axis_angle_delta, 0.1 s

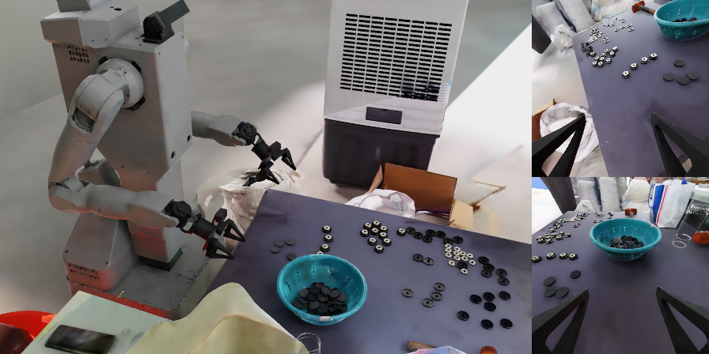R 440 -246 131, 93 -1 -37, -1 -100 1, 89. L 462 180 143, 82 -27 -51, -44 -87 -24, 89. Camera 973 -1455 1304, -28 78 -56, 94 34 0

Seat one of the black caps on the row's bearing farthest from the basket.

left position: 1.4 -4.8 -0.3; rotation: 0.56 0.24 -0.79 22.0
